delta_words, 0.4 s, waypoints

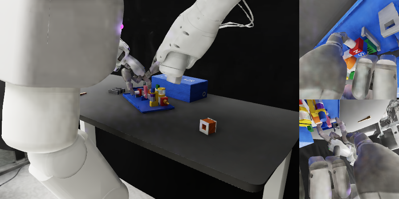R 4 191 947, -43 76 49, -41 32 -85, 28, tips -42 -81 195, -39 -115 195, -19 -80 97, 0 -82 92, 20 -87 81. L -48 304 1094, 3 100 -8, 93 0 37, 52, tips -49 71 199, -46 131 199, -17 78 100, 1 80 93, 21 82 84. Camera 347, 0 30 95, 100 0 0

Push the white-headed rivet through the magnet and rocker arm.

R open 1t500500500i500500500m500500500l500500500 L right 5 down 1 away 3 cw 2 open 2t500500500i500500500r500500500
